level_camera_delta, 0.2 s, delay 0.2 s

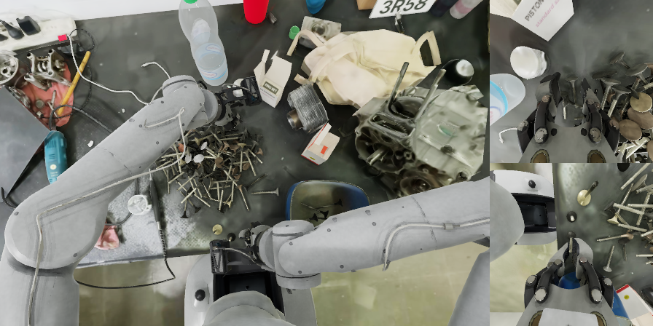R 3 687 -83, -34 94 -2, -11 -1 99, 4. L -32 720 273, 41 88 24, 29 12 -95, 35. Camera 755, -1 99 17, 100 1 0

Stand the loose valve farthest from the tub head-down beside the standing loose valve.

R500503499500500500496 L510519505500500500499
